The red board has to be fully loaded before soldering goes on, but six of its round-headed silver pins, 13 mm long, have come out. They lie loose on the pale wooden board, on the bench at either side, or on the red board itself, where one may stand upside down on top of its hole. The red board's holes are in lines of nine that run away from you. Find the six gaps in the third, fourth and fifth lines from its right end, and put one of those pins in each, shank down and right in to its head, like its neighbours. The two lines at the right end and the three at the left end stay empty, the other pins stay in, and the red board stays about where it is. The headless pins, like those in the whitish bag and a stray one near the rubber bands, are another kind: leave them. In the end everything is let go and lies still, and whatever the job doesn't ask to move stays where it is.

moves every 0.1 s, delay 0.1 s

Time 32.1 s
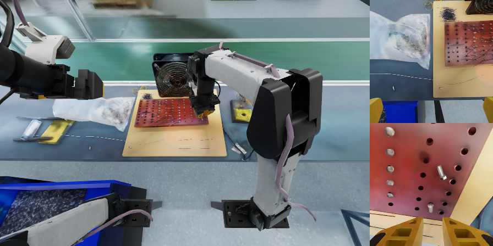C561 R521620327504600491596499529016 L434565310501588547600500499094

R496508504
R496508504
R496508504
R496508504
R497507503
R498503502
R498500502
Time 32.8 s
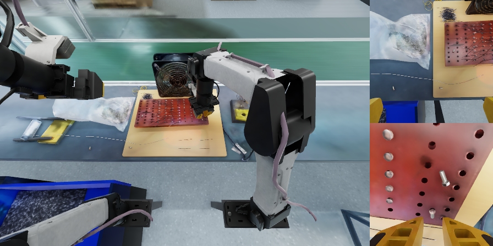C561 R520622327503599489596500529016 L434565310501588547600500499094

R499499502
hold
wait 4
R500505500499500500500
R501511499497500499500
R501511499497500499500
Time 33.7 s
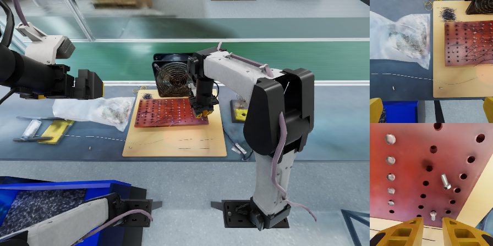C561 R520622328503599489596500529016 L434565310501588547600500499094

R500509499
R500505500
R500503500499500500500
R500504499
R500504499
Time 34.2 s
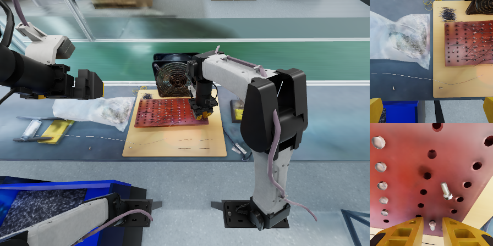C561 R520626327504599486596500529016 L434565310501588547600500499094

R500502499
R500502499
R500502499
R500502499
R500502499
R500502499
R500502499
R500502499
R500502499
R500502499
R500502499
R500502499
R500502499
R500502499
R500502499
R500502499
R500501499
R500502499
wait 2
R500501499499500499483
R500501499499500499483
hold
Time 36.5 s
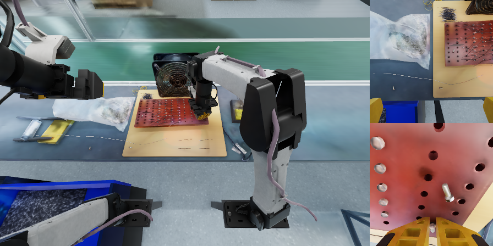C561 R520626327503599486596501529004 L434565310501588547600500499094

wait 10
R500490501503500500496
R499479502506499502496
R498465501510498504496
R496451500515497505496
R487443510526495510496
R479442522535493514496
R473453524537492515496
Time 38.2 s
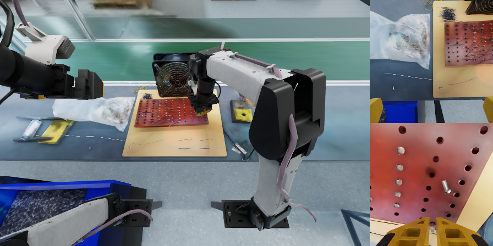C561 R516617333493599508595504531004 L434565310501588547600500499094

R472467520535491514496
R475480513531492512496
R479486508528493510496
R481488503527494510496
R483488500527494510496
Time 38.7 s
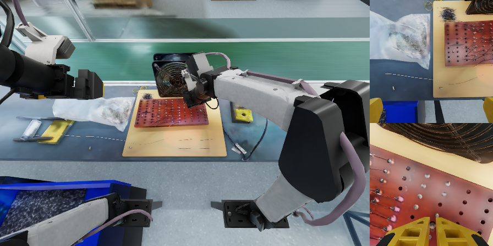C561 R505616344472582550590505542004 L434565310501588547600500499094

R487489495525495509496
R489491492524495508496
R491489488523496508496
R493488486523496509496
R497487485519498508496
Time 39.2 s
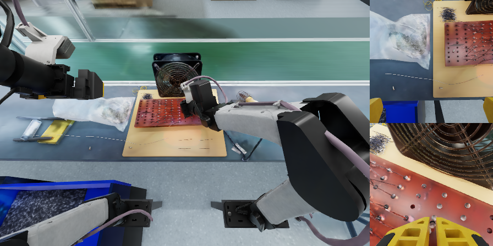C561 R500620343458556571587503549004 L434565310501588547600500499094

R500490485515498506496
R500493487510499503496
R499497490507499502496
R498497493505500501496
R498498495503500501496
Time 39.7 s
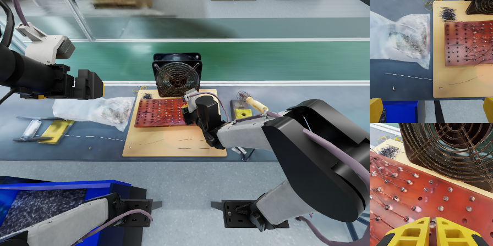C561 R501622339454543577586501551004 L434565310501588547600500499094

R498495497
R498492498
R498492498
R498492498
R498492498
R498492498
R498492498
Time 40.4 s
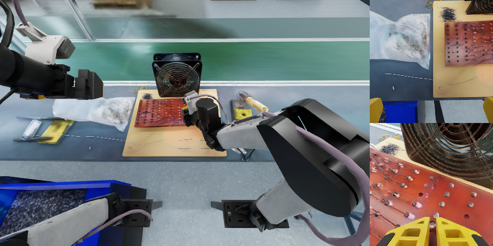C561 R501622339453543577586501552004 L434565310501588547600500499094

R498492499
R499492500
R500492500
R500492500
R500493501
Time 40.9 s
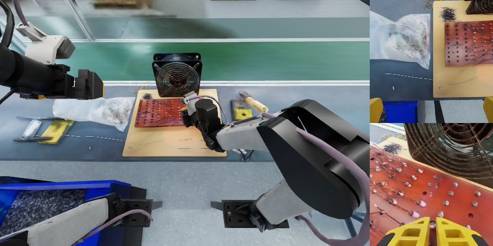C561 R500622338453543577585501552004 L434565310501588547600500499094

R500495502
R501498502
R501499501
R501499501
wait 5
R501503501500501499496
R502508501499501498496
R501509500
R501510500
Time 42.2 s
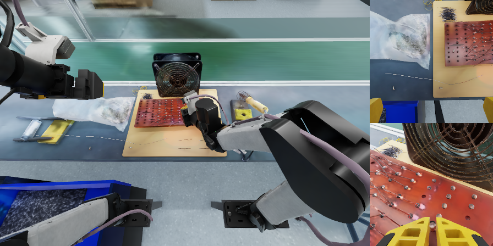C561 R501621338454542578586500551004 L434565310501588547600500499094

R500512499497500498496
R500515498496500498496
R500517499496500498496
R500519499496500498496
R499519500497500498496
R499518501498500499496
R498510502500500500496
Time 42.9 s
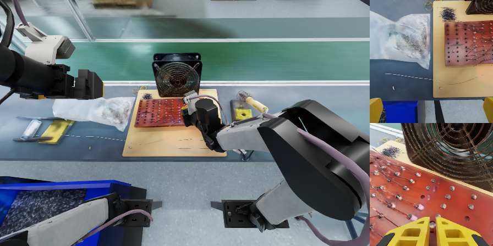C561 R501621339454541579586500551004 L434565310501588547600500499094

R498504502501499501496
R499510500498499499496
R501517497495499497496
R501518497495499497496
R501516497496499497496
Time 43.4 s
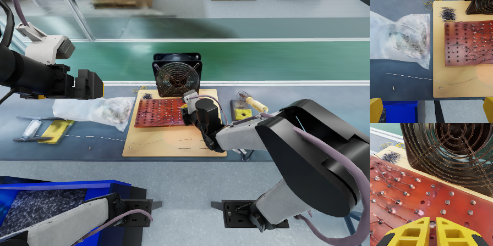C561 R500620339453539579586500551004 L434565310501588547600500499094

R500515498496499498496
R500514498496499498496
R500514498496499498496
R500514498496499498496
R500512499497499498496
R500510499
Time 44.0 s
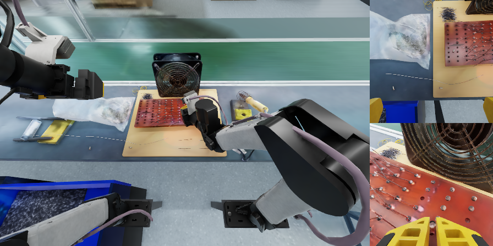C561 R501623339454541578586500551004 L434565310501588547600500499094

R500505500
R500505500
R500505500
R499504500
R499503500
hold
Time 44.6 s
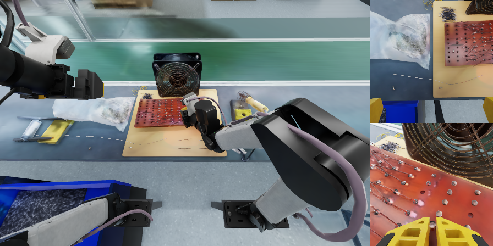C561 R501624339454543578586500551004 L434565310501588547600500499094

hold
R500499501500501500514
R500499501500501500506
hold
hold
hold
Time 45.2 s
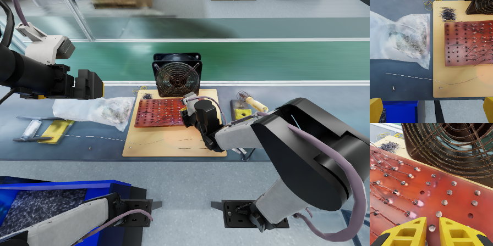C561 R501624339454543578586500551010 L434565310501588547600500499094

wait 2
R499488501503500502500
R499477503505499503500
R499461508509497503500
R500445512512495504500
R509441516511493500507
R519444517508492497507
R530464508499491493500
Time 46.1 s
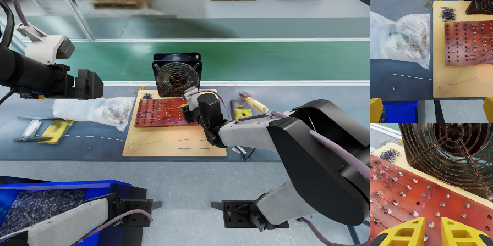C561 R504616342453544576584497554016 L434565310501588547600500499094

R535480499493490491500
R531491491491490492500
R525495488492491495500
R514495491497493498500
R507494496501495501500
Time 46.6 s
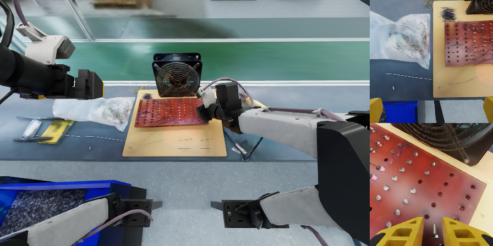C561 R519623337457568559580499559016 L434565310501588547600500499094

R501490500504496502500
R500492499504497502500
R499492499504497502500
R500492499504498502500
R500492499503498502500
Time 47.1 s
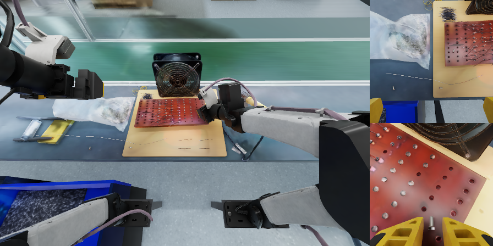C561 R520622337455567559579499561016 L434565310501588547600500499094

R501493499503499502500
R501493499503499502500
R501493499503499502500
R501494498502499502500
R500494498
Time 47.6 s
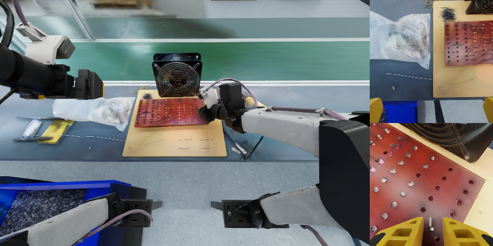C561 R520622337454566559579499562016 L434565310501588547600500499094

R499493500
R499495500
hold
hold
hold
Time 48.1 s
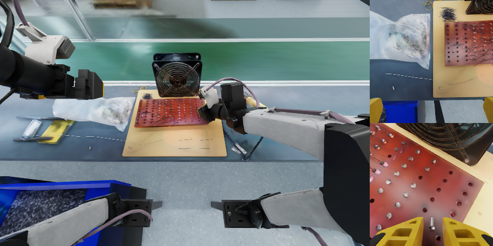C561 R520621337453565560578499562016 L434565310501588547600500499094

hold
R500505499499500500500
R500510499497500499500
R501512498497500499500
R500513498496500499500
R500514498496500499500
R501515498496500499500
R501515498496500499500
R500516498495500499500
R500515498495500499500
R500515499496500499500
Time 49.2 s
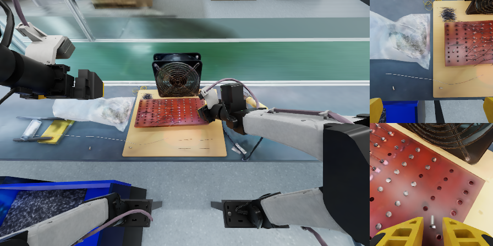C561 R520622337453565560578499562016 L434565310501588547600500499094

R500513499496500499500
R500514499496500499500
R500513499496500499500
R500513499496500499500
R500509499
R500504500
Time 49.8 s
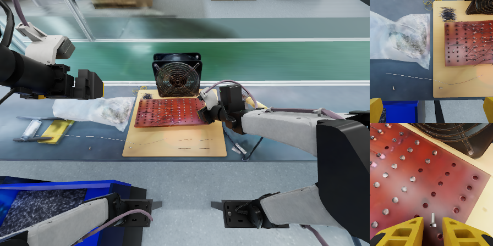C561 R520624336453567558578500562016 L434565310501588547600500499094

hold
hold
hold
hold
R500500501500500500483
R500500501500500500483
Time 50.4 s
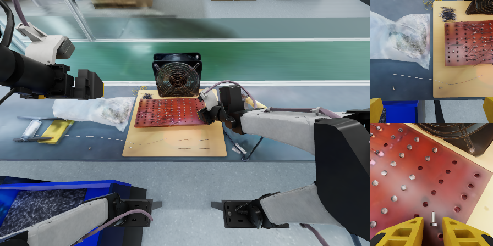C561 R520625336454567558578500562004 L434565310501588547600500499094

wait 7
R499487502503501502496
R498473505506502504496
R496460504502506509496
R494447504499510515496
R490441502490517522496
R487444498480522527496
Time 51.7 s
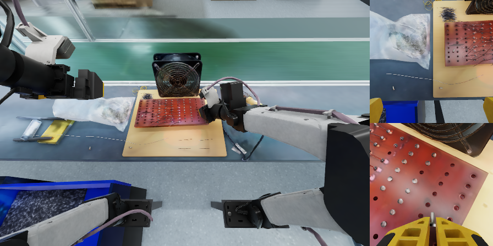C561 R520620336453568556582509557004 L434565310501588547600500499094

R485456493470528530496
R482463492465532531496
R477471494462536529496
R473478498460538527496
R471492502457540524496
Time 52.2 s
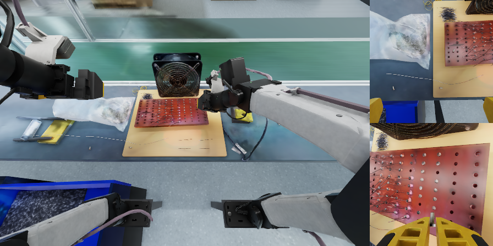C561 R515608332451578538585552503004 L434565310501588547600500499094

R472502503455542521496
R472505502455544516496
R472504501455545513496
R475506494456544508496
R479510488457542504496
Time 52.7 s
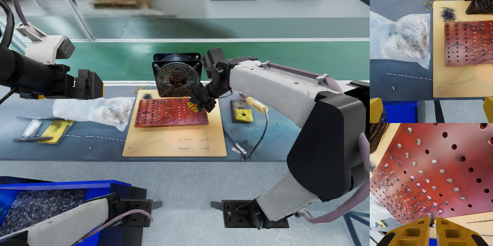C561 R506613331453587511559540430004 L434565310501588547600500499094

R485513483463536500496
R489514482469530497496
R492512486478522497496
R492511491486516498496
R493507496493510499496
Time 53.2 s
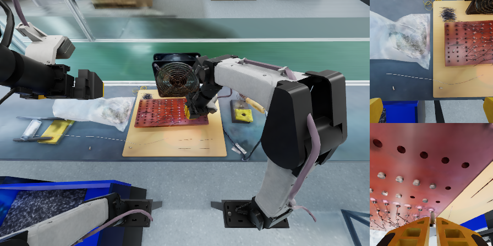C561 R504620325457590490529504405004 L434565310501588547600500499094

R494505497496506499496
R495503497498503499496
R495502496
R495501497
R495501497
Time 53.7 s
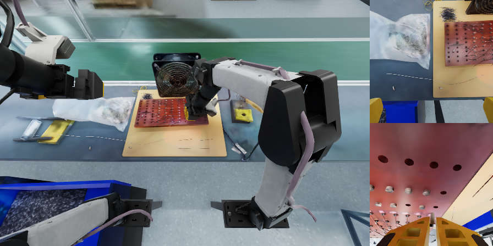C561 R504621324457590489525500403004 L434565310501588547600500499094

R496501497
R496501497
R497501498
R499501499
hold
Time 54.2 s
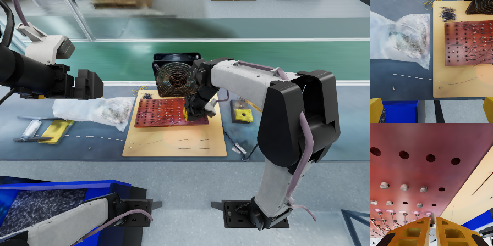C561 R502621324457590489525500403004 L434565310501588547600500499094

hold
hold
R501501498
hold
hold
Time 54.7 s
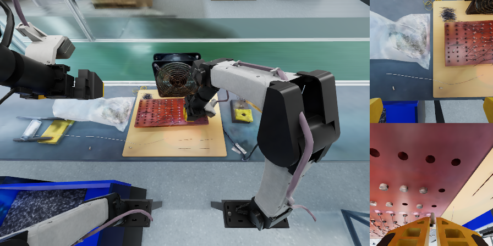C561 R502622323457590488525499403004 L434565310501588547600500499094

hold
hold
R501501500
R501504500499500499496
R501505499
R501506500498500499496
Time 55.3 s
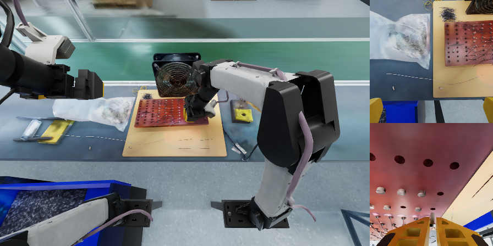C561 R503622323458590489525499403004 L434565310501588547600500499094

R501507499
R501508499
R501508499497500499496
R500509498496500499496
R499508498496500500496
R498507497496500501496
R497505497496499502496
R496504497496499503496
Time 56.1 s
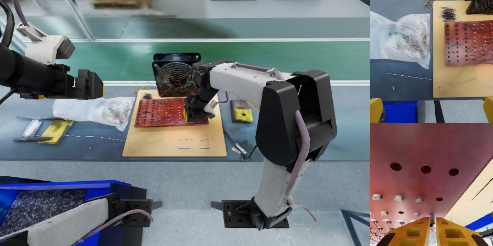C561 R503623323458590487525498403004 L434565310501588547600500499094

R497505498496500502496
R499505499497500500496
R500505499
R500505499
R500505499
R500505499
R500505499
R499505500
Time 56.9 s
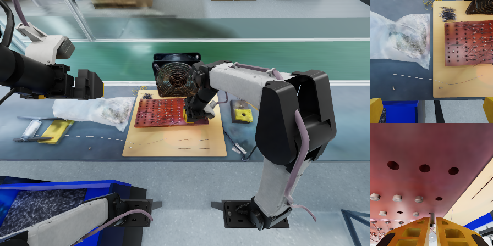C561 R502624323457589486525497403004 L434565310501588547600500499094

R500504501
R501503500
R501499501
hold
R501499501501500500514
R500499501501500500506
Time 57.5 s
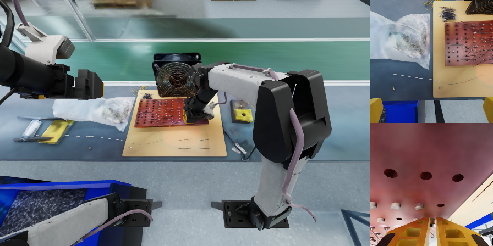C561 R502625323457589485525496403007 L434565310501588547600500499094

hold
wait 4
R502491502503499501500
R503483504506498502500
R513475508511493501500
R521468511516488500500
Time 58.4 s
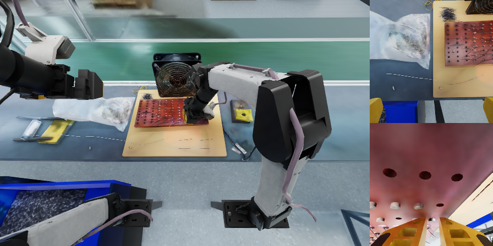C561 R502625323457589485527496404010 L434565310501588547600500499094

R538460520522481497507
R552455529528476495507
R563454537532470493500
R570453538533466490500
R571451539532463487500
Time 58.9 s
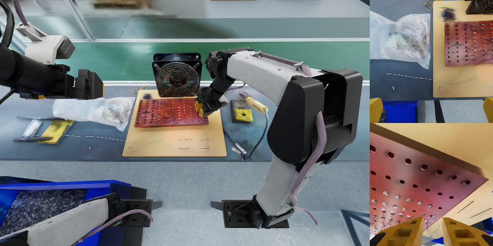C561 R522615332466594497550515415016 L434565310501588547600500499094

R571449539531462484500
R569448538530462482500
R570451535527463480500
R572459528521463477500
R574467524517463474500
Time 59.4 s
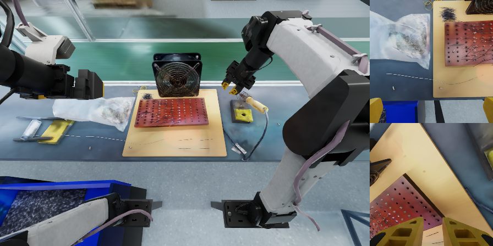C561 R550596346482596519583525450016 L434565310501588547600500499094

R577485516509463473500
R579496509502463472500
R580509501496463474500
R578517496492464476500
R573526488487465480500
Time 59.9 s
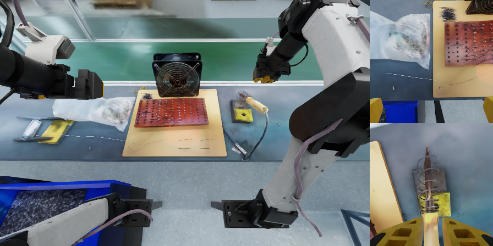C561 R581596349503598518599499488016 L434565310501588547600500499094

R567532483484467483500
R559540477482469488500
R553547470480470491500
R544555466478474496500
R536559463478476499500
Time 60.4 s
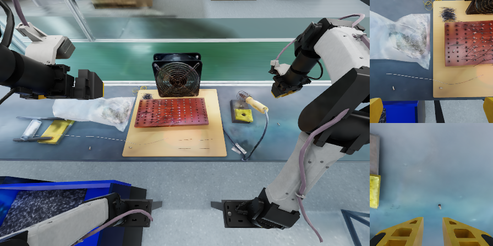C561 R604612340513599498596488524016 L434565310501588547600500499094

R525553466481481502500
R517546468484485503500
R510534477490490503500
R506527482493493502500
R504519488495495502500
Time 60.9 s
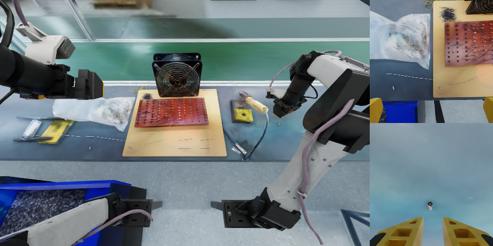C561 R610630329512598481591497541016 L434565310501588547600500499094

R503514492497497501500
R503509495
R503507495
R503505495
R503504496
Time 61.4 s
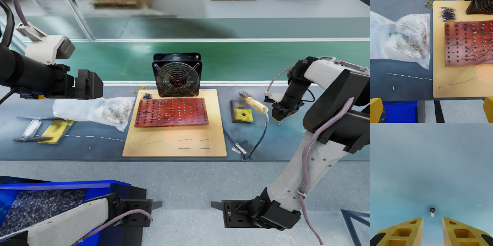C561 R610632328512597480590498543016 L434565310501588547600500499094

R503504496
R503504496
R502504496
R501502498
hold
hold
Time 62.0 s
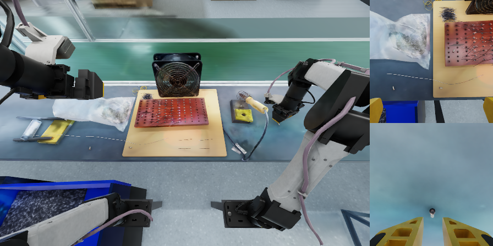C561 R611633327512597479590499544016 L434565310501588547600500499094

hold
R500505499499500501500
R500510499498500501500
R501511499
R501510499498500500500
R501506499
R500504499498500500500
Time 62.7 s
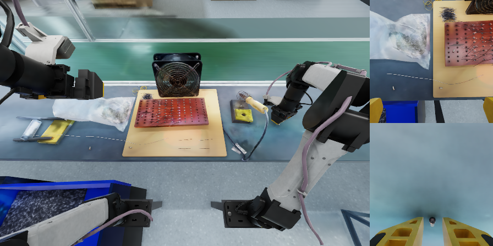C561 R611636327511597478590500544016 L434565310501588547600500499094

R499504498
R499504498
hold
hold
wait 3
R499501499499500500483
